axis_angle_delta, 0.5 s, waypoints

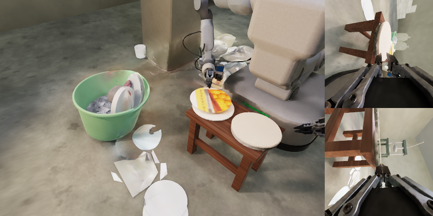R 188 -216 22, 76 65 0, 0 0 100, 2. L 209 238 64, 45 -79 -42, 21 -36 91, 15. Camera 1022 328 698, -51 -56 -65, -74 67 0

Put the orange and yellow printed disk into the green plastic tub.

right position: 4.7 -4.1 6.4; rotation: 0.13 -0.45 0.89 8.1; gripper: 0.0
left position: 0.0 0.0 0.0; rotation: 0.38 -0.22 0.90 0.1; gripper: 1.6
